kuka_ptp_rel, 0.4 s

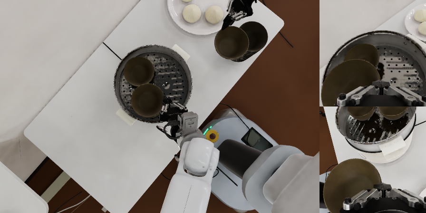R joints 37 35 -74 70 47 -32 -75, 541 -233 312, -4 54 -84, 93 -29 -23, 3. L joints -52 -45 95 -120 -112 25 -36, 525 82 298, 59 -26 -76, -59 -78 -19, 3. Camera 482 159 1201, 4 -5 -100, -73 -68 0

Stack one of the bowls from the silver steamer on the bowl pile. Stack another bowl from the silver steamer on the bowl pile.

R: PTP_REL {A1 1.61, A2 -12.03, A3 -1.88, A4 3.37, A5 -1.65, A6 1.44, A7 -0.86}
R: GRIP(0.0)
L: PTP_REL {A1 -1.57, A2 -2.60, A3 0.10, A4 -0.77, A5 -2.06, A6 -1.12, A7 -0.40}
L: GRIP(0.0)
